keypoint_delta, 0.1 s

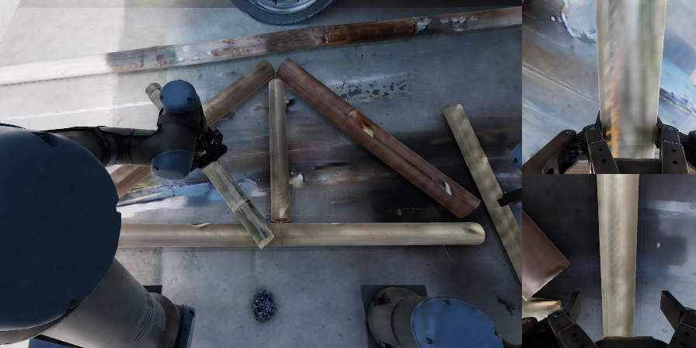R 739 760 229, 0 100 0, 99 0 12, 87. L -169 757 364, -1 100 2, -79 1 -61, 50. Camera 848, 0 92 38, 100 0 0

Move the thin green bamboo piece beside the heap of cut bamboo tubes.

R500500500496500499505500500 L500502499532500525468501476
